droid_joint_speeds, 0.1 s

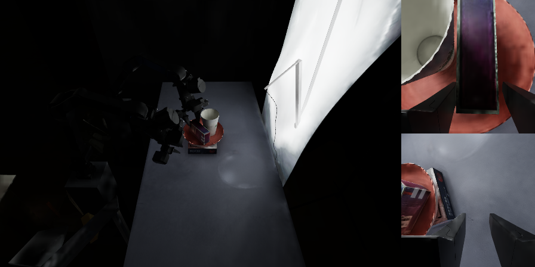R joints -2 96 76 -40 -11 26, 417 -231 147, 50 17 -85, -32 -87 -37, 24. L joints -27 132 120 -55 11 23, 468 -22 102, 26 -34 -90, -79 -61 1, 46. Camera 520 -871 849, -2 72 -69, 100 2 -1

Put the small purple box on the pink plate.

[0.00, 0.00, 0.00, 0.00, 0.00, 0.00, 0.72, 0.10, -0.51, -0.23, -0.27, 0.04, 0.09, 0.47]
